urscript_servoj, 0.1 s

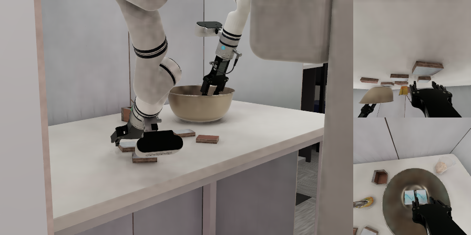R joints 51 80 -149 -74 51 49 66, 457 -258 82, 40 -4 -91, -11 -99 0, 46. L joints -14 -90 -12 -75 81 32 -139, 350 169 29, 73 -39 -57, 48 88 1, 61. Camera -524 913 326, 68 -70 -21, -72 -70 0
servoj([0.8850, 1.4025, -2.6065, -1.2902, 0.8942, 0.8593, 1.1445]) # right
rq_move(67) # right
servoj([-0.2495, -1.5721, -0.2043, -1.3111, 1.4153, 0.5582, -2.4316]) # left
rq_move(5) # left

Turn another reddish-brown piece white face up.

rq_move(71) # right
servoj([-0.2660, -1.5340, -0.2104, -1.4385, 1.2010, 0.5709, -2.0532]) # left
rq_move(2) # left
